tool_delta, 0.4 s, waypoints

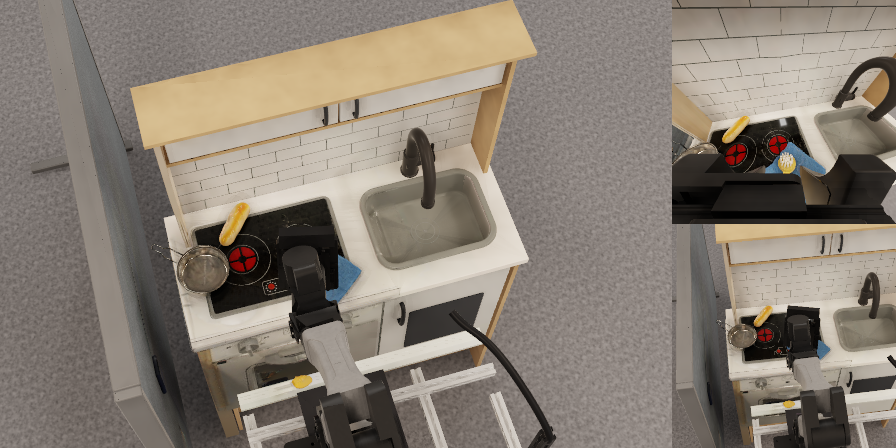R -50 1623 758, -4 49 87, 100 1 5, 53. Camera 1727, 0 89 46, 100 0 0

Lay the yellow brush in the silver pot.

R455509509493493502501
